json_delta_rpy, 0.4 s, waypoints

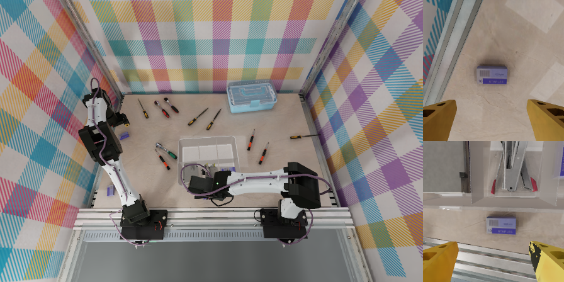R 97 24 89, 27 19 -94, 9 -98 -17, 73. L 430 492 87, 9 4 -100, 49 -87 1, 73. Camera -162 6 950, 51 0 -86, 0 -100 -1

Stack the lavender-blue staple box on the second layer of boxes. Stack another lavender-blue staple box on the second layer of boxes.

{"right": {"position": {"x": -1.2, "y": 0.9, "z": -72.1}, "rotation": {"roll": -10.5, "pitch": 3.3, "yaw": 0.9}, "grip": 0.80}, "left": {"position": {"x": 3.0, "y": 1.5, "z": -70.8}, "rotation": {"roll": -2.8, "pitch": 5.7, "yaw": -1.5}, "grip": 0.79}}
